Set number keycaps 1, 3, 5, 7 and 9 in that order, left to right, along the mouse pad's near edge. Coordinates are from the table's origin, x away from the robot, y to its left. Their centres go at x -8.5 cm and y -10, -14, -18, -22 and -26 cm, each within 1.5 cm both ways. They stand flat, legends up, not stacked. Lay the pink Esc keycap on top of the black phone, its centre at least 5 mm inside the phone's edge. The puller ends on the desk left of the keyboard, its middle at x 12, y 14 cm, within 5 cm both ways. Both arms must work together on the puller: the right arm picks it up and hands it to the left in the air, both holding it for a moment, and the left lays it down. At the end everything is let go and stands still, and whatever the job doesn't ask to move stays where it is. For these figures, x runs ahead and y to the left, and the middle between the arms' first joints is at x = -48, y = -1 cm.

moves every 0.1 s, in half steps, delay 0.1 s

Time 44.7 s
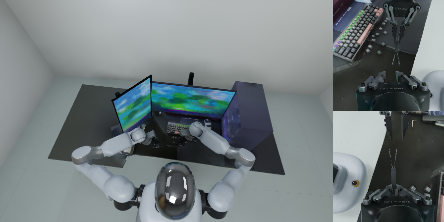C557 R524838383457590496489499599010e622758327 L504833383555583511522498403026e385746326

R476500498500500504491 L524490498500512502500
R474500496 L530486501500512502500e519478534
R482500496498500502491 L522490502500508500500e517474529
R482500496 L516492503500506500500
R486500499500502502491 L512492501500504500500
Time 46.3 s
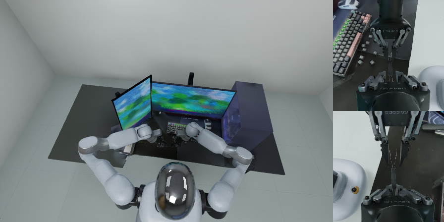C557 R516837382455589496490499599010e620758329 L512831381554584503510497401026e392739337

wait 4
L506510501
L510520501
L510522497
L506522497e514484517
L506520499e514478519
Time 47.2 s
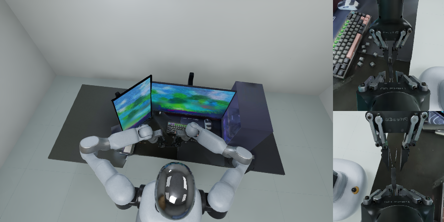C557 R516838382455589496490499599010e620758329 L515834381555583503509498400026e394740338

L504518502
L504516500
L504512498
L502514496e511480515
L504516498e515476517
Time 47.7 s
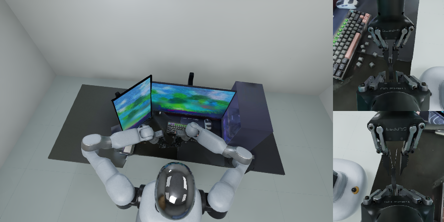C557 R516838382455589496490499599010e620758329 L516837381555583503509498400026e396737341

L500512502
L500508500498500502474
L500504500498500500474
L500502498498500500485
L498502500500500500491
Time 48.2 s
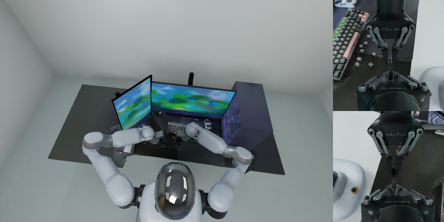C557 R516838382455589496490499599010e620758329 L516838382555584503509498400010e398735343

L498502500500500500491
L498502498500500500491
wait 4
R500500500500500502522
R500500500500500502522
R502500502500502500517
R502500502500502500505
hold
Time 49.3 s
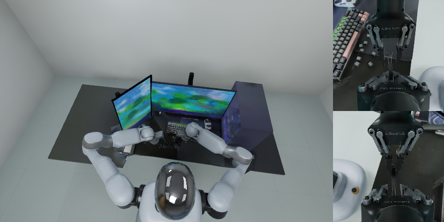C557 R516838382454589496490499600030e620758329 L516839381555584503509497400010e397735342

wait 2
R510486501
R520474502
R523476512 L490502519502492496491
R518484519 L475506536503484492491e485492487
R514496527500506500500 L462514549503478490491e478494480
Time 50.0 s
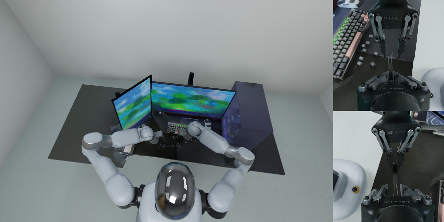C557 R519834383454589496490500599030e622756328 L514839385557582507514498401010e396735341

R513504535500512500500 L455516556505476490491
R509506529500510500500 L464514547503480492491
R504510528500510500500e495494508 L466514545501480490491
R503514536500512500500e493494509 L465508555505478488491
R507514534500512500500 L458514548503478492491
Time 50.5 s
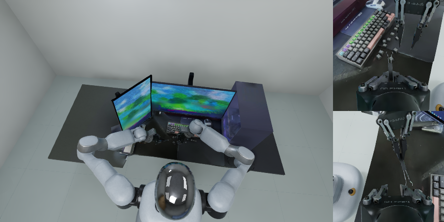C557 R522836391453588500500499600030e621756329 L505841399562575522533500406010e391737336

R505514534500512500500 L464512545503480490491
R505516536500514500500 L463512555505478488491
R503514532500512500500 L460514550503478492491
R503514532500512500500 L462514547503478490491
R503516536500512502500e487498511 L462512553505478488491e492528483
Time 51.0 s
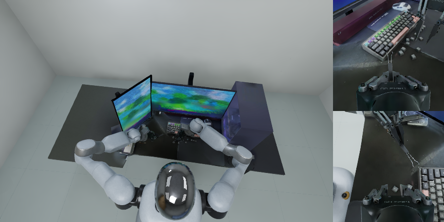C557 R523839400453588506511499599030e619757330 L497843412564568536550500413010e388741331

R503514530498510502500e489494513 L460518548505480492491e495528484
R507518532500512498500 L466528543505478490491
R503518536500514498500 L469538541505478488491
R500518528500510500500 L471544533503482492491
R500520524500510502500 L484540521502488496491
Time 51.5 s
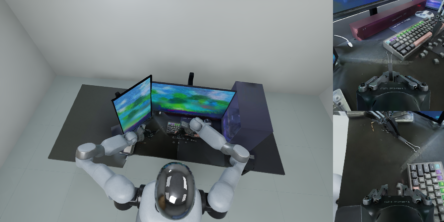C557 R524843407454588510520499598030e616758332 L488850423562561550564498423010e388747329

R498522518500510502500 L495536512500492496491
R495522514498508500500e489500509 L497534506
R495518512498506500500e489492511 L495528506500496498491
R501510512 L496518504e504520496
R501510508500504498500 L500514500e501516494
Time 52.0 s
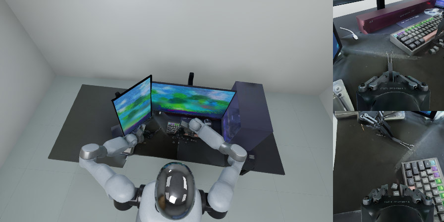C557 R523848412454588513527500596030e614760333 L487858426560559553568497427010e390752330

R496512504500506500500 L500510502
R494514501 L500508502
R496514500500504500500e497492506 L502506500
R494510505e497488508 L502506500
R498510504500502498500 L502506500
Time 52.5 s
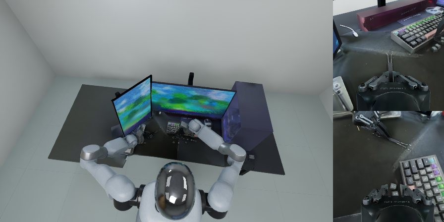C557 R523851413454587515531500595030e613760334 L486860426560559553568497427010e391754330

R496508504 L500506500
R498506500 L500506498500500500517
L500506498500500500517
L500506498500500500513
L502502498
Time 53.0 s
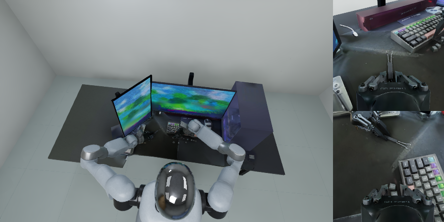C557 R523851413454588516532500595030e612760334 L486860426560559554568497427025e391754330

hold
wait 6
R498512500500502500500
R496524498500504500500
R496528498
R496524502
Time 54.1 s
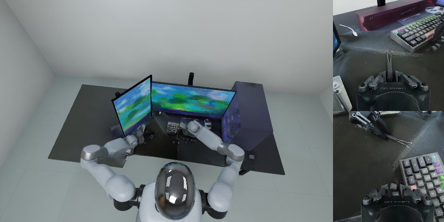C557 R522855413455588516533500594030e611761334 L487860426560559554568497427025e391754330

R496518504
R498518504e493490511
R498512504e497484510
R505506506
R504504504502500498479
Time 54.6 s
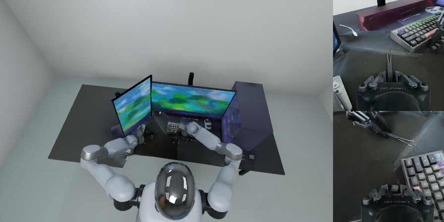C557 R520859413454587516534500594030e609761335 L487860426560559554568497427025e391754330

R504502502502500498479
R504502500500500500485
R504502498500500500492
R504502500500500500492
R504502500500500500492
R504492500
R504484500
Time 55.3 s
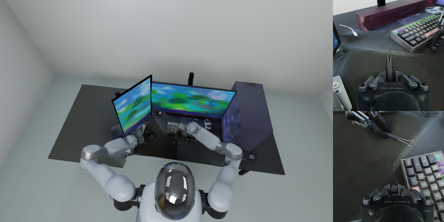C557 R520859413454587517534499594018e610760336 L487860426560559554568497427025e391754330

R502470502
R496460504e509464511
R495470506e505470510
R501488506
hold
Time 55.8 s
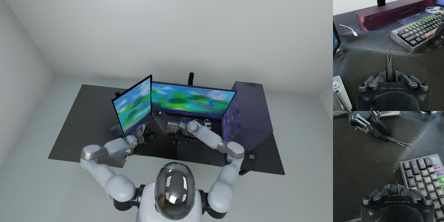C557 R521854413455588516534500594018e612757336 L487860426560559554568497427025e391754330

R500496502
R498496504
R498496504
R498496504
R500496502
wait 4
R510498475500504500490 L491486493
R520498450500508500490 L481470484
R522502428498510500490 L474464476
R519500422498510500490 L477466470500498502500
R517498422498508502490e551486457 L481468464
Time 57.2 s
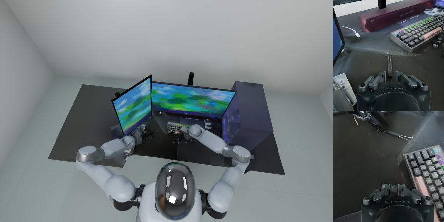C557 R526853403457588521541498591018e621757328 L482855421559560554569498427025e386749325

R519498422498508502490e549480460 L482464459498498500500
R526500424498508500490 L480464458
R521498422498508500490 L482464455498496500500
R509502447 L490478475
R510500449498504502490e522476480 L496476472e483492469
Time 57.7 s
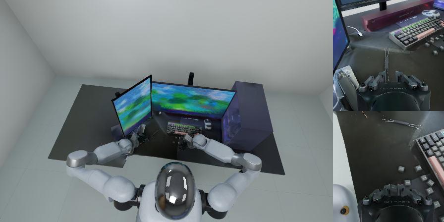C557 R532852387458588524547499588018e632755316 L477848412558561555571497429025e378743315

R519500440498510502490e532470471 L487470463498498502500e478486458
R530504425498510498490 L482466453
R518516434498506500490 L494460448500498500500
R509528447498504500490 L492464449498496500500
R509532459498504500490e506490495 L496470452
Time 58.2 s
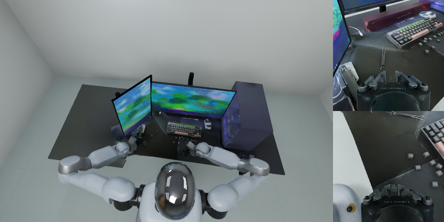C557 R537854375460587527554499584018e638751310 L473840401555562556572498431025e374738306

R504520474e503478508 L500480472
R505512488 L498484478500498500500
R502508498 L496484478
R500508496 L496488476498498502500
R500508498e494480521 L496490480
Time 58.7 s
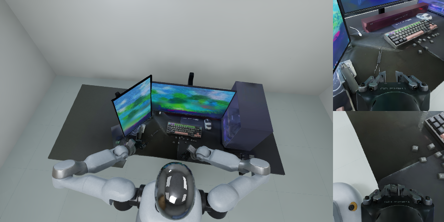C557 R537857372460587527555499584018e638749310 L472836394554563556573498432025e371734300

R500508496e492476525 L499490484
R502508498 L497492488
R500506498 L495494490
R498506498 L495494490
R500506498e492482521 L495494490
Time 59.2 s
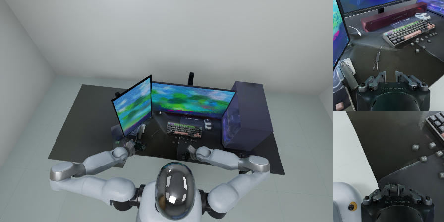C557 R537858372460587527555499584018e638746313 L472834391554563556574497432025e370733297

R500506496e492476523 L497494490498498500500
R502504498500500498514 L497496494
R500504498500500498514
R498502496498500500511 L496498502
R498502496 L496500502
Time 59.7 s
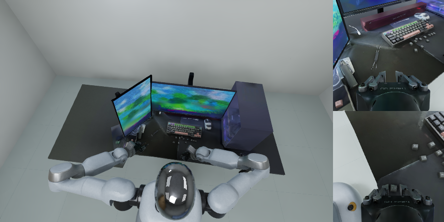C557 R538859372460587527555499583028e637744315 L472833390554563556574497433025e370732296

hold
hold
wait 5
R504488498
R508474495
R497458512504504504500
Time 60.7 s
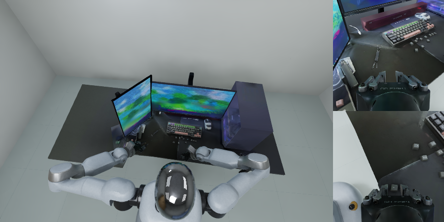C557 R538857371460588527555500583030e637743315 L472833390553563556574497433025e370732296

R486452529509506509500
R476464550511508513500e497488508
R475482564511510515500e488500519
R483494556509508509500
R482500552509508509500
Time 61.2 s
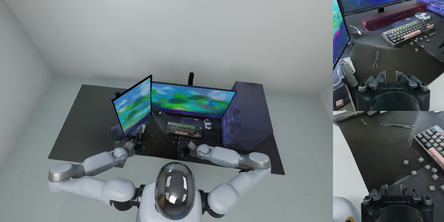C557 R534850382454581536561499579030e637742316 L472833390553563556574497433025e370732296

R476498552509508511500
R482500548507506509500
R487500535505504506500
R488504527505504506500
R486504523505504506500
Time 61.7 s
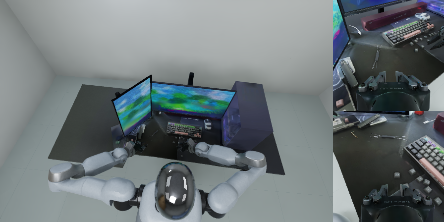C557 R529850393450575543565499576030e634745319 L472833390553563556574497433025e370732296

R492506519504504504500
R491502517504504504500e496520498
R493502513e498518496
R493502513502502504500
R493500513
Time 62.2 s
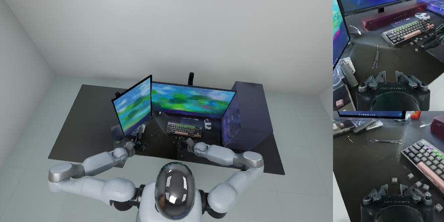C557 R527851397449572547567499574030e632749320 L472833390553563556574497433025e370732296

R493502511502502504500
R491500511
R497502506
R498500504
hold
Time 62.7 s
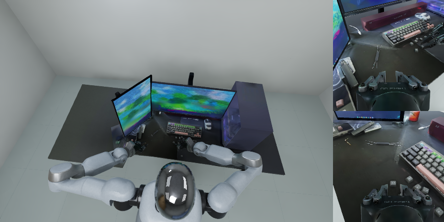C557 R526851399449571548568499574030e631750320 L472833390553563556574497433025e370732296

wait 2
R490508505
R485520509500496500500
R485526511
R491528511
R493524507
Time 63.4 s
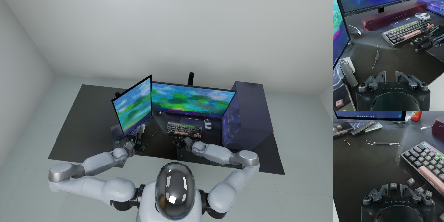C557 R523854401448571547566499575030e629752323 L472833390553563556574497433025e370732296

R494520505
R496514504
R498510500
R500506498500500500479
R502504498500500500479
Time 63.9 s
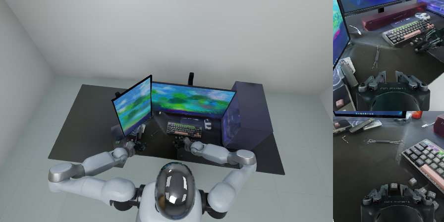C557 R522858402448571547566499575027e626754324 L472833390553563556574497433025e370732296

R502502498500500500485
R502502500500500500494
R502502500500500500494
R502502500500500500493
R502492498
R500484498
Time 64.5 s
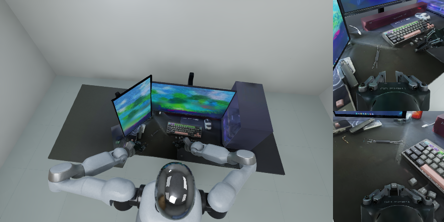C557 R522858402447571547566499575016e626754324 L472833390553563556574497433025e370732296

R500472502
R501462506
R501470506e509498489
R500486504e505504492
hold
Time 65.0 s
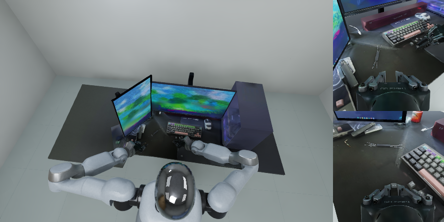C557 R522853402448571547566499575016e629753323 L472833390553563556574497433025e370732296

hold
hold
R515496483500498500490
R529496463500496500490
R544498450500494500490
R546496446500494500490
